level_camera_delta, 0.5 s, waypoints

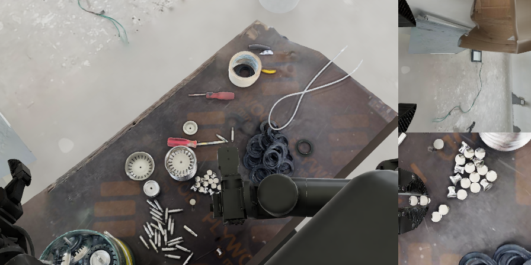R 71 974 95, -1 100 -1, 100 1 6, 14. L -450 746 145, -51 57 64, 78 0 62, 105. Camera 995, 0 95 31, 100 0 0

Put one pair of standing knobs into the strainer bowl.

R415397551513448510486
